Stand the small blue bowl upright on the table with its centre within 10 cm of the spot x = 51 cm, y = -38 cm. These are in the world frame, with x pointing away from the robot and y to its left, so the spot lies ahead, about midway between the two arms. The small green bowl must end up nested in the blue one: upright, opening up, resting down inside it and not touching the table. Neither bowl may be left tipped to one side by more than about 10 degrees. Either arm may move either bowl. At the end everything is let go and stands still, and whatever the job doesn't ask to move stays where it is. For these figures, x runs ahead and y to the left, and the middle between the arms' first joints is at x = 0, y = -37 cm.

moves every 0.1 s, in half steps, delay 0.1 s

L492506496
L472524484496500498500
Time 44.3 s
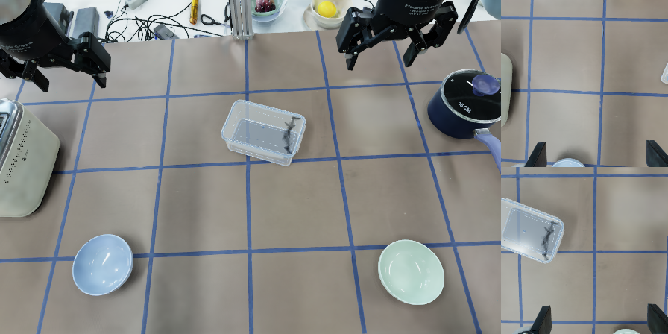C564 R544605343498600505600501505088 L421605337493599512599506509088

L444552461494502496500
L413586435490504494500
L387620405486504490500
L372652372484506488500
L368676344484506484500
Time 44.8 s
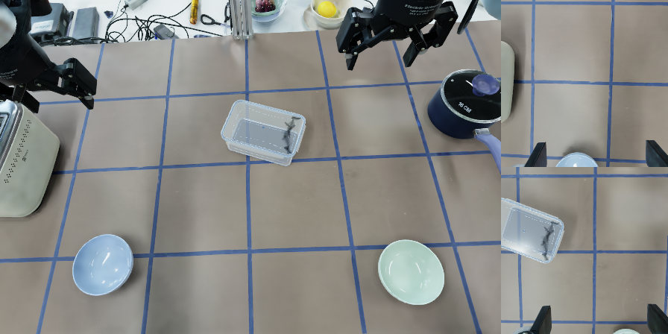C564 R544605343498600505600501505088 L412614330496600508600504508088

L402642373488504486500
L412654357490504484500
L428664343492504480500
L440682325494504478500
L460644361496504482500
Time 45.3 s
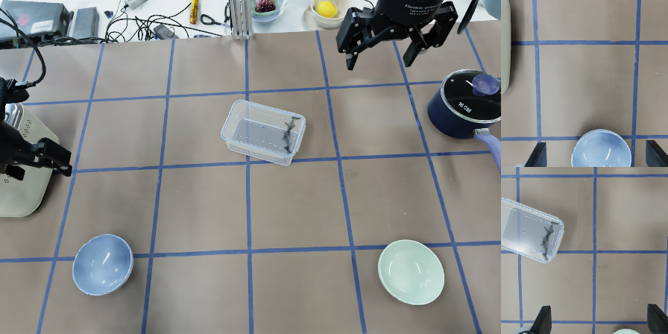C564 R544605343498600505600501505088 L396638308504600501600496506088

L476648360498502480500
L492642368500502480500
L504640372500502482500
L511626386502502484500
L513598412502502488500
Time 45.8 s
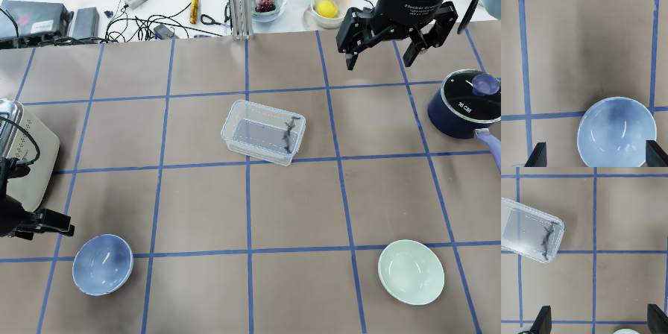C564 R544605343498600505600501505088 L391659288514599500599486504088

L511564444502500492500
L508538468
L504518484
L502508492
L500504496
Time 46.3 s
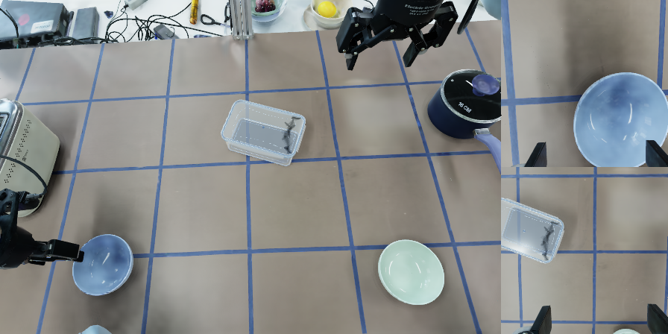C564 R544605343498600505600501505088 L393671278519598500598481504088

hold
hold
hold
hold
hold
L496510500500500500489
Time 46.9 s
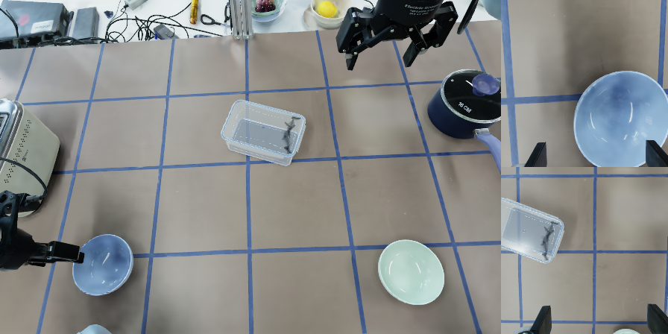C564 R544605343498600505600501505088 L393671277519598501598481504088

L492520500500500500489
L488532500500500498479
L486538498500502498479
L486542498500502498476
L488544498500502500479
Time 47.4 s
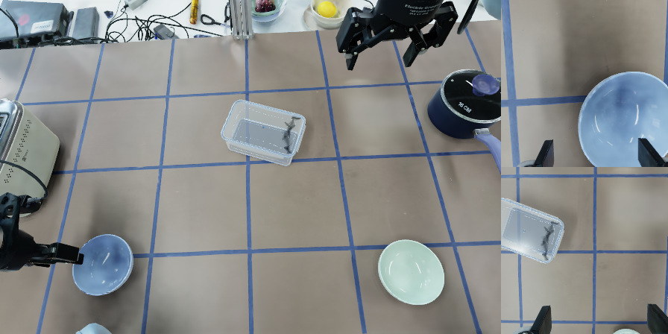C564 R544605343498600505600501505088 L392675277519598501598481504073

L490546498500500500475
L492548498500500500478
L494548498500500500477
L496548498500500500480
L500546498500500500488
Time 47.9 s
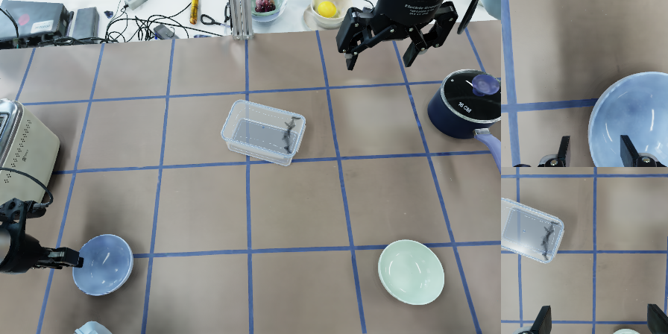C564 R544605343498600505600501505088 L390681277519598501598481503046

L502542498500500500492
L502530498500500500461
L502520500500500500464
L502510500500500500464
L502504500498500500464
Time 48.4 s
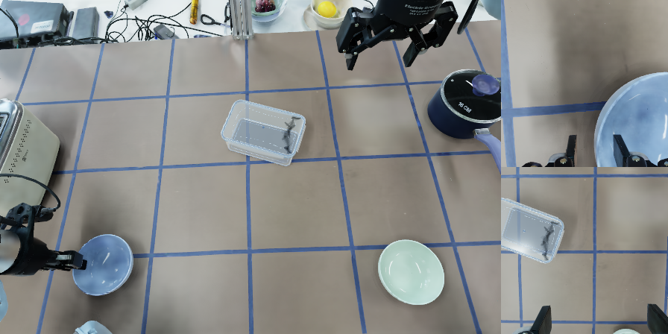C564 R544605343498600505600501505088 L390687277519598501598481503030

L502502500498500500476
L502500500498500500491
L500482500
L500464500
L510432506
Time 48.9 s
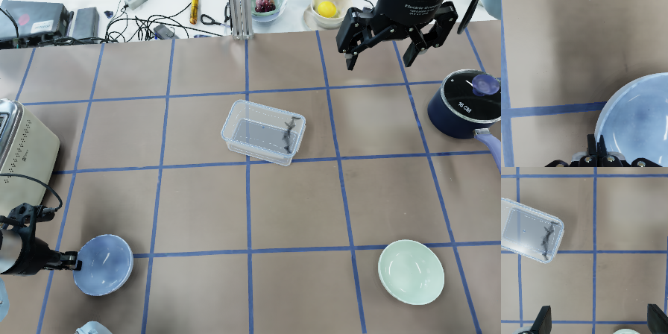C564 R544605343498600505600501505088 L391687277519598500598481503003

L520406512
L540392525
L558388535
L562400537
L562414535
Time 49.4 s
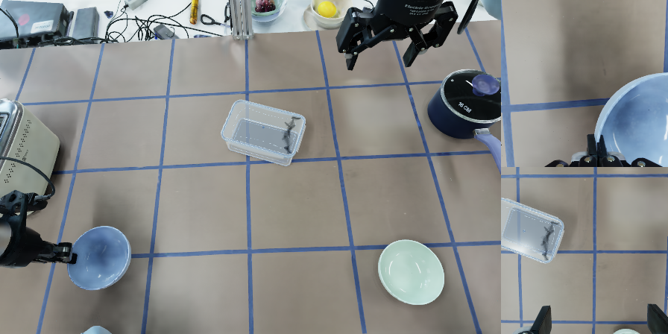C564 R544605343498600505600501505088 L395674280519598500598481503003

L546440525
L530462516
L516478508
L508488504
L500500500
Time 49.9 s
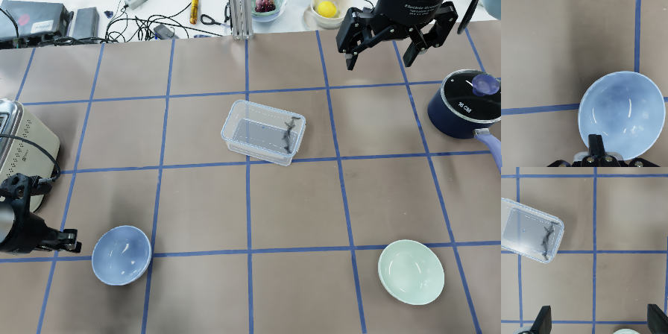C564 R544605343498600505600501505088 L401666283519598500598481503000

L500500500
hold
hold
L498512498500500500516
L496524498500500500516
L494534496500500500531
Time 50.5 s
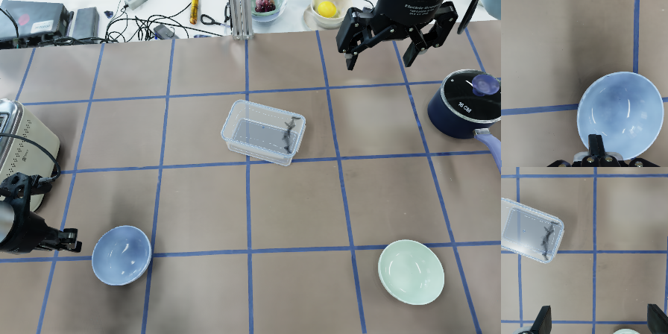C564 R544605343498600505600501505088 L401666283519598500598481503000

L494542496500500500531
L494546496500500500526
L494548496500500500520
L494548496500500500510
L494548496500500500505
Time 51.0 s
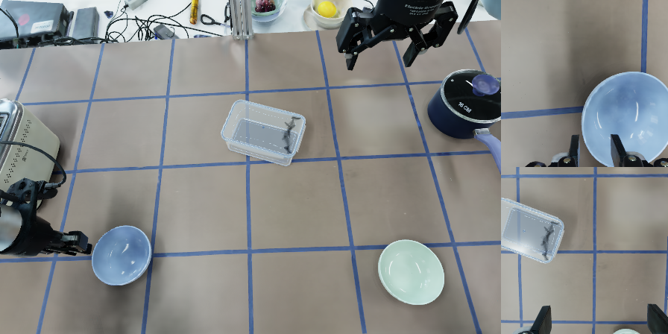C564 R544605343498600505600501505088 L400671283519598501598481503033

L494548496
L496548496
L498548496
L500548496
L500550496
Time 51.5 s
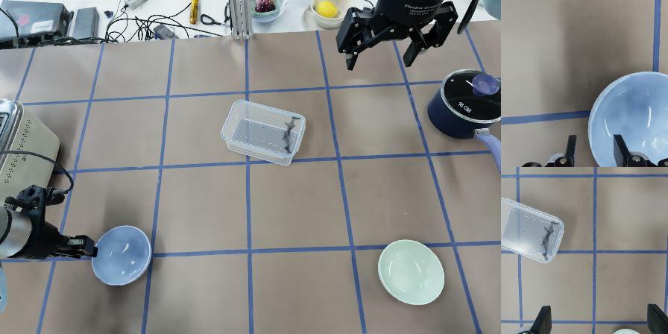C564 R544605343498600505600501505088 L400679282519598501598481503036

L502550498
L502546498
L504542498
L504530498500500500464
L504520498500500500464
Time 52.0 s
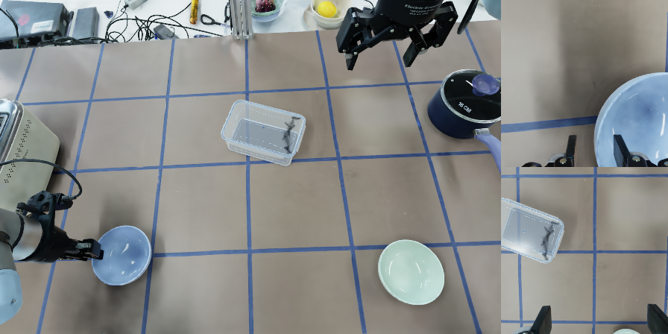C564 R544605343498600505600501505088 L400685282519598501598481503036

L502510498500500500464
L502506498
L500502498500500500476
L500500500500500500492
L500482500
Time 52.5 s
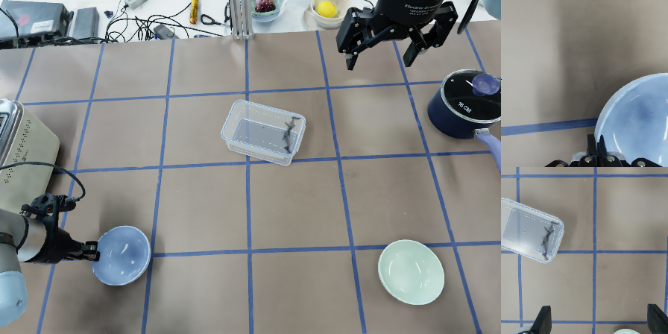C564 R544605343498600505600501505088 L400687282519598501598481503003

L502464500
L512432506
L520404514
L540390527
L556386537
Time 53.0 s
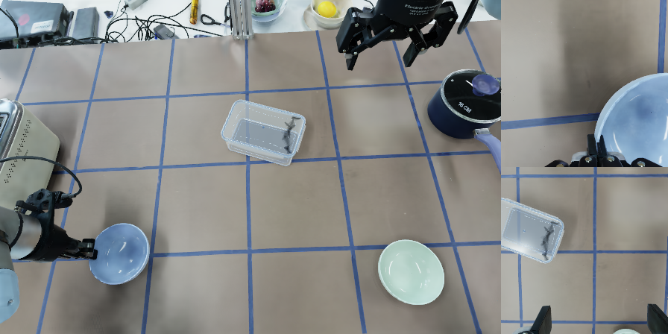C564 R544605343498600505600501505088 L402681283519598500598481503003

L560398537
L560412537
L544438527
L528458518
L516476510
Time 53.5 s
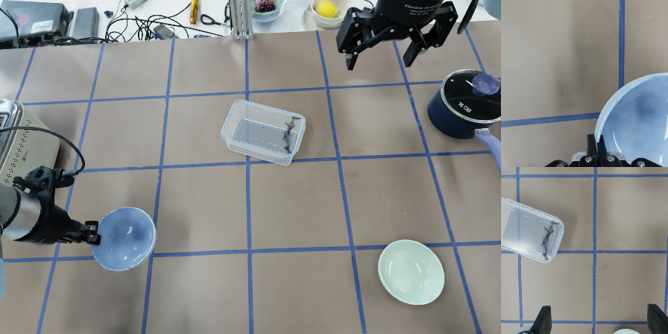C564 R544605343498600505600501505088 L409667288519598500598481503003

L508486506
L504492502
L502494502
L500496502
hold
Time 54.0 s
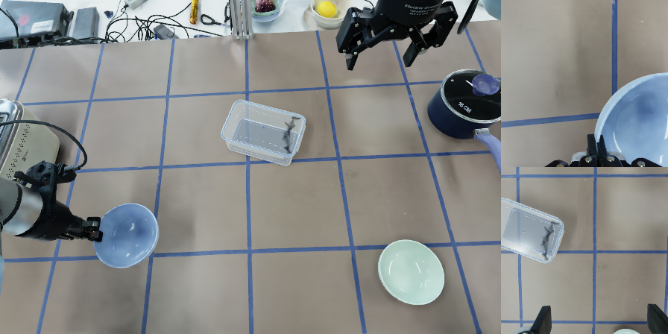C564 R544605343498600505600501505088 L411665289519598501598481503003

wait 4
L506500508
L526500534
L557502573
L601510613
L652524644
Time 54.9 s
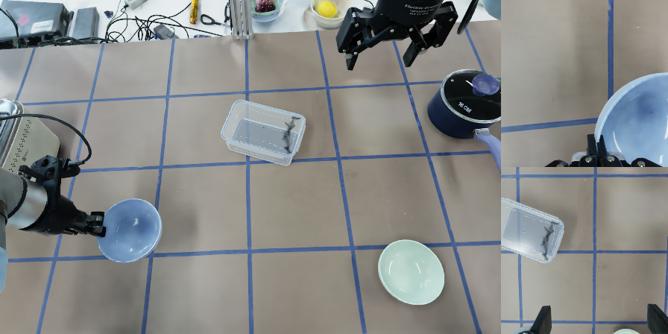C564 R544605343498600505600501505088 L413665291519598501598481503003

L704542659
L674540624
L705556615
L719566595
L723572577
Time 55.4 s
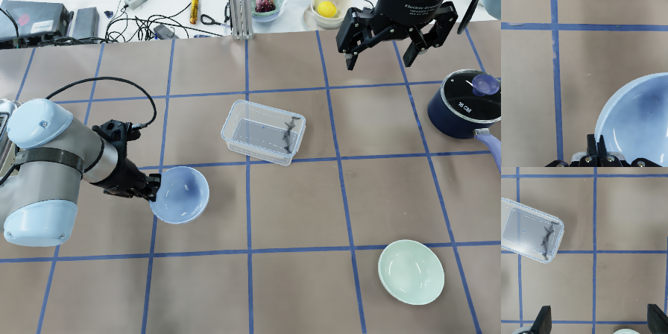C564 R544605343498600505600501505088 L439670313519598501598481503003

L691564554
L636548534
L584530517
L544518509
L522508504
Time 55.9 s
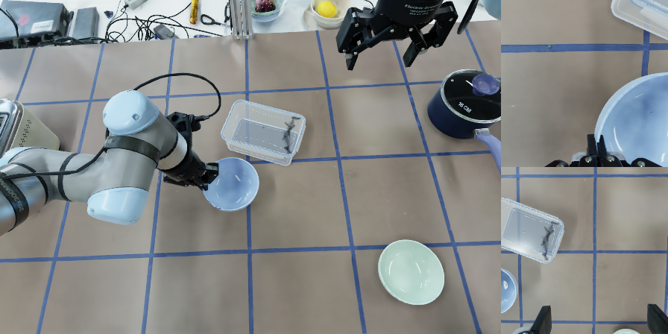C564 R544605343498600505600501505088 L464678321519598501598481503003

L510504502
L504502500
hold
hold
hold
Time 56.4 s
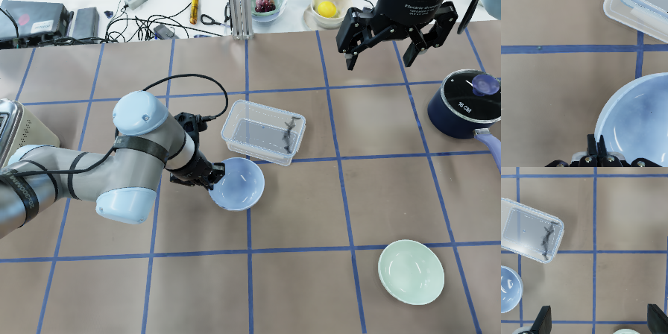C564 R544605343498600505600501505088 L466679321519598501598481503003

hold
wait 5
L500512500
L500522500
L500532500
L500538500
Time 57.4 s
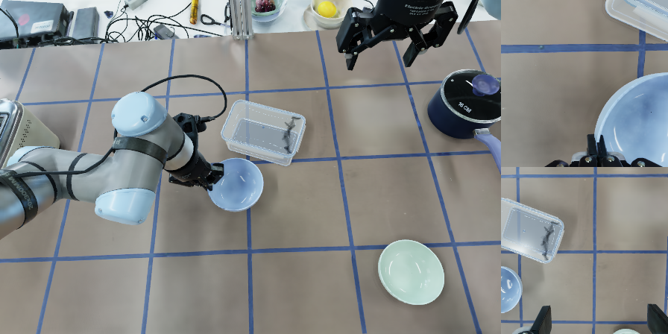C564 R544605343498600505600501505088 L465679321519598501598481503003

L500540500
L500540500
L500536500
L500532500
L500524502
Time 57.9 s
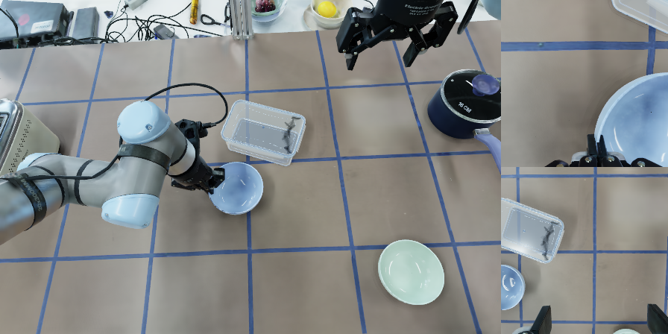C564 R544605343498600505600501505088 L465685321519598501598481503003

L502516502
L502510502500498500524
L502506502500498500524
L502504500500498500524
L502502500500500500524
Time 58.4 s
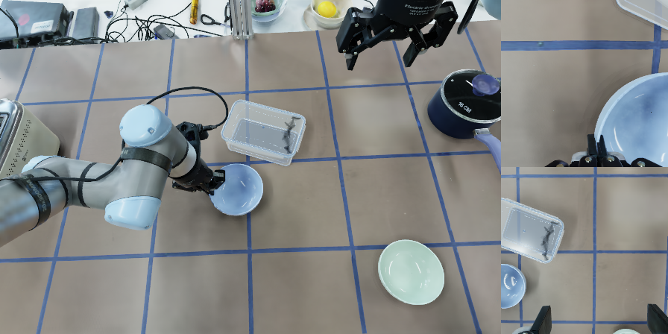C564 R544605343498600505600501505088 L465687321519598501598481504008

L496480500500500500513
L492458500
L476422500
L458390501
L434374501
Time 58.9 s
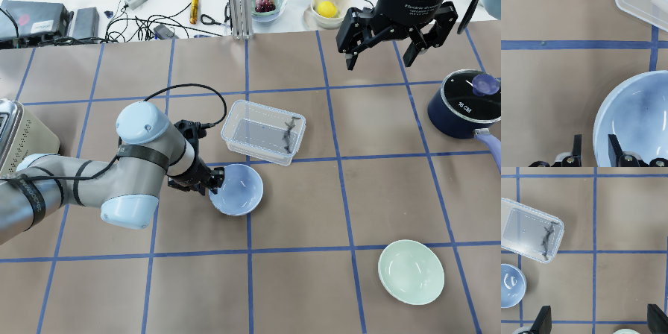C564 R544605343498600505600501505088 L464683321519598500598481504026

L414364499
L400362497
L390362497
L386364497
L386366495
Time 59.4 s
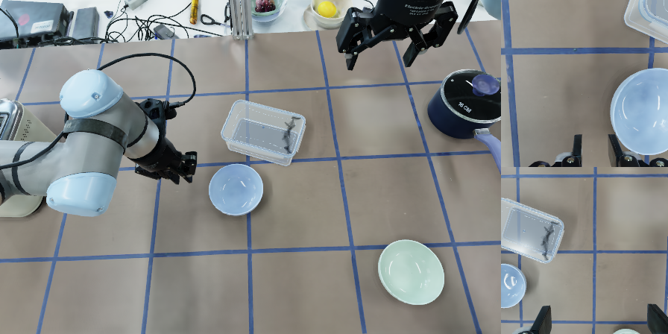C564 R544605343498600505600501505088 L451664321519598500598481504026

L400380495
L412396495
L438426497
L460452497
L478472500
